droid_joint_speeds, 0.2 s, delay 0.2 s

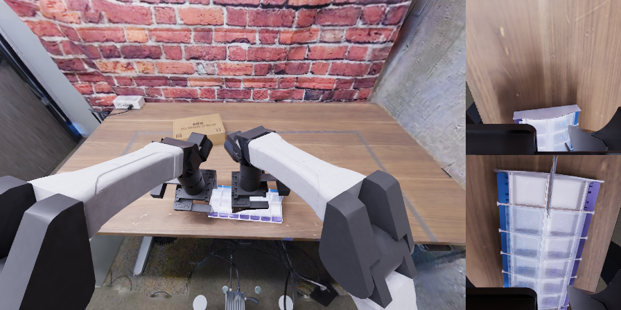R joints 31 137 120 -74 0 120, 399 31 33, 0 0 -100, -100 -2 0, 73. L joints -17 115 87 -52 -3 -103, 398 95 40, 17 0 -99, 98 -7 17, 74. Camera 109 21 544, 69 2 -73, 2 -100 -2

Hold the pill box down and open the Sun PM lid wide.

[0.00, -0.01, -0.02, 0.01, 0.00, 0.01, 0.00, 0.00, 0.16, -0.03, -0.24, 0.10, 0.00, 0.00]
